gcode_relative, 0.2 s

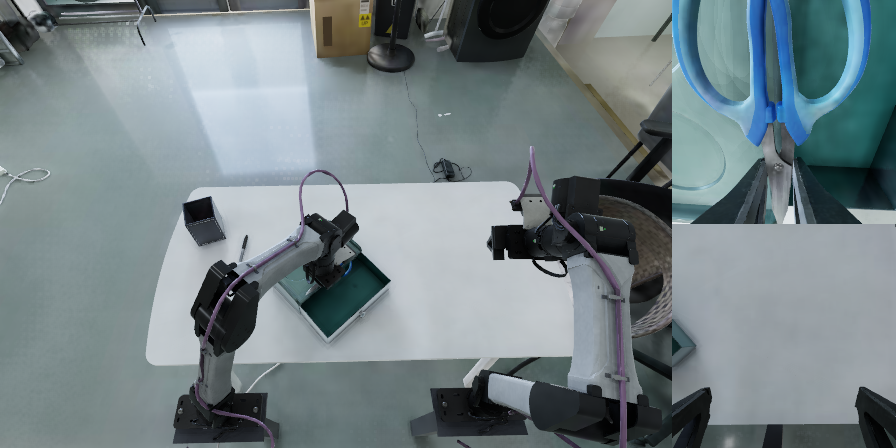R 277 -355 304, 47 1 -88, -1 -100 -1, 90. L 297 65 101, 3 5 -100, -72 -69 -6, 15. Camera -86 31 935, 56 -1 -83, -2 -100 -1

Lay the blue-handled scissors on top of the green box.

T2 G91 G1 X14.5 Y9.3 Z-4.3 A0.0 B0.5 C-0.3 S0.0
